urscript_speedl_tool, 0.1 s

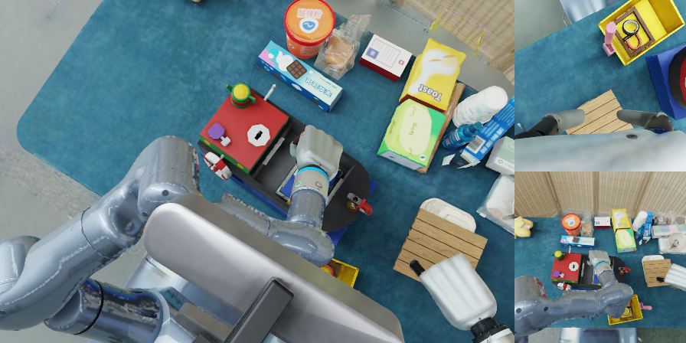R 311 844 -65, -14 99 -10, -56 0 83, 37, tips -15 99 120, -28 132 136, -31 81 85, -49 78 81, -63 79 64. L 106 886 146, 8 94 -33, 44 26 86, 10, tips 14 102 111, 35 116 132, 29 80 71, 47 78 67, 63 84 55. Camera 1083, 0 99 17, 100 0 0

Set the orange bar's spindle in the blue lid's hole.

speedl(in_tool([0.000, 0.000, 0.000, 0.00, 0.00, 0.00]), a=5) # right
rq_move(144) # right
set_thumb([0.000, 0.000, 0.000]) # right
set_index([0.000, 0.000, 0.000]) # right
set_middle([0.000, 0.000, 0.000]) # right
set_ring([0.000, 0.000, 0.000]) # right
set_little([0.000, 0.000, 0.000]) # right
speedl(in_tool([-0.025, 0.005, 0.021, -0.02, 0.01, -0.02]), a=5) # left
rq_move(255) # left
set_thumb([0.000, 0.000, 0.000]) # left
set_index([0.000, 0.000, 0.000]) # left
set_middle([0.000, 0.000, 0.000]) # left
set_ring([0.000, 0.000, 0.000]) # left
set_little([0.000, 0.000, 0.000]) # left
